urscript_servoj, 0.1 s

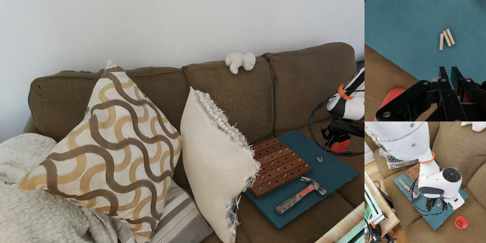R joints -37 53 0 -117 2 171 8, 426 -329 136, 0 0 -100, 74 67 0, 13. Camera 1 733 880, 70 -37 -60, -43 -90 5
servoj([-0.6448, 0.9330, -0.0068, -2.0354, 0.0436, 2.9779, 0.1440])
rq_move(218)

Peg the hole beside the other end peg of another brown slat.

servoj([-0.6431, 0.9922, -0.0062, -1.9905, 0.0435, 2.9933, 0.1454])
rq_move(217)
